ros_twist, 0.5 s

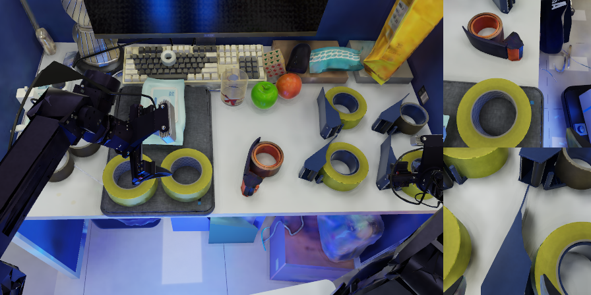R 286 -574 110, 73 -9 -68, -14 -99 -1, 51. L 354 -1 225, -6 -72 -69, -100 9 0, 87. Camera -14 -3 858, 49 -15 -86, -20 -98 6

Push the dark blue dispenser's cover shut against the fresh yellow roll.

right_twist: {linear: {x: 0.021, y: 0.002, z: 0.014}, angular: {x: 0.02, y: 0.19, z: -0.13}}
right_gripper: {position: 0.000}
left_twist: {linear: {x: 0.000, y: 0.000, z: 0.000}, angular: {x: 0.00, y: 0.00, z: 0.00}}
left_gripper: {position: 0.087}
